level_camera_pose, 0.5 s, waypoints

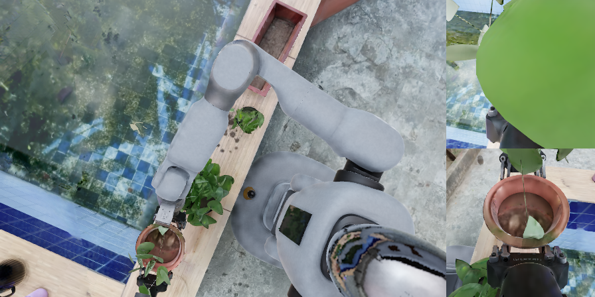R -176 1218 -175, -16 84 -52, -96 -1 28, 56. L -200 1217 -269, 12 83 54, 98 0 -22, 57. Camera 1370, 0 100 7, 100 0 0
R456805206484584448404499528056 L450804183512583554598500478057

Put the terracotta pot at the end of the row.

R463817193484582444404500528054 L457817180515581556596501473054
